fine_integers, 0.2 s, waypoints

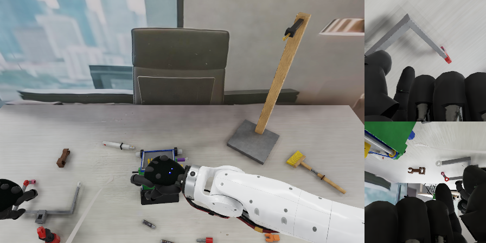R 379 86 121, -22 59 -77, -73 -63 -27, 22, tips -16 -132 191, -8 -160 191, -19 -117 104, -8 -115 99, 5 -116 88. L 371 442 47, 12 -8 -99, 99 0 12, 20, tips -16 142 198, -11 164 190, -13 122 113, 1 121 103, 13 122 90. Camera 90 -16 695, 69 -1 -73, -2 -100 0
37895,8634,12076,-23778,9632,6212,2217,-1615,-13217,19115,-794,-16022,19119,-1909,-11738,10441,-844,-11537,9858,483,-11618,8790,37082,44239,4747,21270,21112,452,2048,-1589,14153,19760,-1119,16371,19045,-1302,12195,11335,123,12109,10272,1323,12200,9037

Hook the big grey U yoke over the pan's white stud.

37709,9277,11864,-24582,9279,5645,2094,-1636,-13166,19136,-765,-15967,19085,-1909,-11739,10441,-853,-11543,9847,482,-11618,8789,37065,44243,4736,21265,21118,443,2308,-1572,14156,19757,-1114,16363,19040,-1303,12195,11334,122,12110,10271,1322,12200,9037
